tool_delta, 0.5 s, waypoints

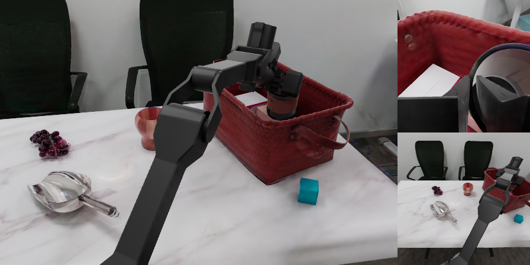R 194 360 851, 41 46 79, 87 5 -48, 5. Camera 529, 0 53 85, 100 0 0

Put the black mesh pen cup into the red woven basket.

R500500500500500500515
